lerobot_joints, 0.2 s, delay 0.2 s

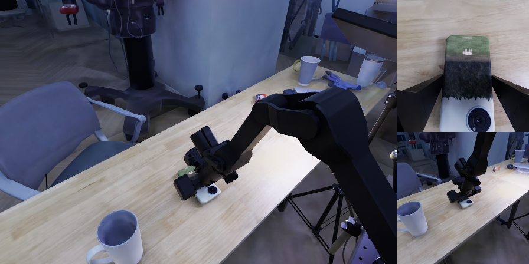R joints -11 141 75 8 0 0, 495 -94 19, 52 -10 -85, -19 -98 0, 71. Camera 165 248 595, 54 -56 -62, -72 -70 0
{"j1.pos": -10.8, "j2.pos": 141.4, "j3.pos": 74.7, "j4.pos": 8.5, "j5.pos": -0.1, "j6.pos": 0.4, "grip.pos": 83}

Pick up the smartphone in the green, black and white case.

{"j1.pos": -10.7, "j2.pos": 142.6, "j3.pos": 75.1, "j4.pos": 9.3, "j5.pos": 0.1, "j6.pos": 0.5, "grip.pos": 77}
